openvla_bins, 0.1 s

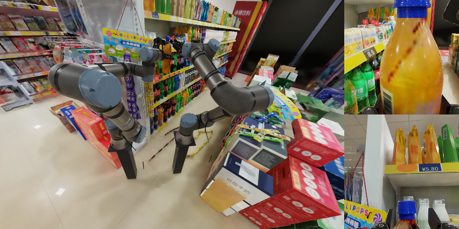R 7 -524 795, -76 -64 9, 51 -51 69, 49. L -39 -462 881, 36 -40 84, 92 31 -25, 69. Camera 1346, 9 -77 -63

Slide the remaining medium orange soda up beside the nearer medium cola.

131 131 131 128 129 129 145 128 128 128 128 128 128 85
